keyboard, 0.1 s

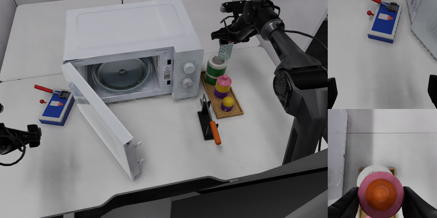R 228 575 726, -10 85 52, 98 1 18, 46. L -386 576 343, -9 75 65, 99 0 14, 100. Camera 796, 0 80 59, 100 0 0

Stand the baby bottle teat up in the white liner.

R> a3 r1 w3 x7
